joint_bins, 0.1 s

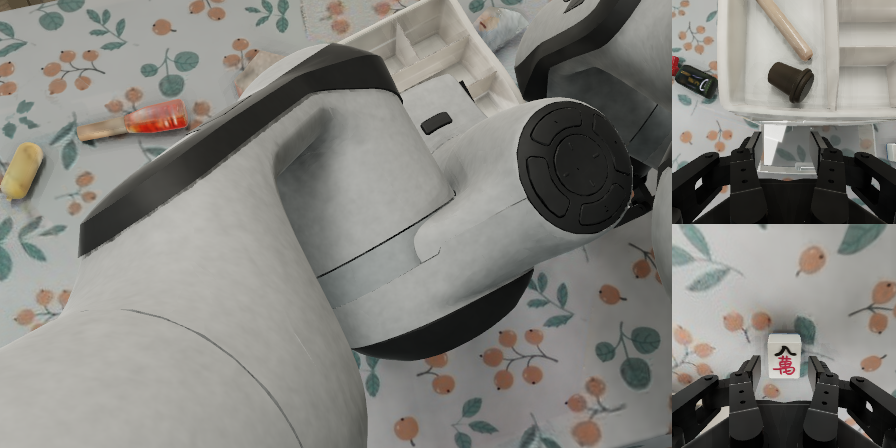R joints 29 22 -38 -140 43 144 -18, 435 -322 43, -6 20 -98, -96 -29 0, 44. L joints -14 0 -32 -138 34 144 -134, 393 -97 200, 35 10 -93, 27 -96 0, 42. Camera 118 39 876, 39 -11 -91, -26 -97 0

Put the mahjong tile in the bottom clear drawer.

126 131 131 129 132 129 125 132 128 121 129 129 115 123 141 248
